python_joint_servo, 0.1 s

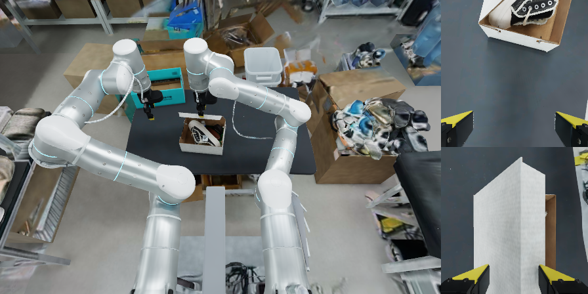R joints 0 23 27 106 -83 -25 -86, 728 107 278, 0 1 -100, -99 13 0, 50. L joints 127 86 8 96 54 14 -11, 739 392 270, 0 0 -100, -99 -12 0, 85. Camera -117 -18 1266, 53 2 -85, 0 -100 -2
right.servo_j([0.000, 0.393, 0.466, 1.856, -1.451, -0.436, -1.504])
right.gripper.move(0.050)
left.servo_j([2.208, 1.497, 0.133, 1.674, 0.939, 0.240, -0.199])
left.gripper.move(0.085)

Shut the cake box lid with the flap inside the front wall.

right.servo_j([-0.004, 0.400, 0.450, 1.861, -1.454, -0.426, -1.509])
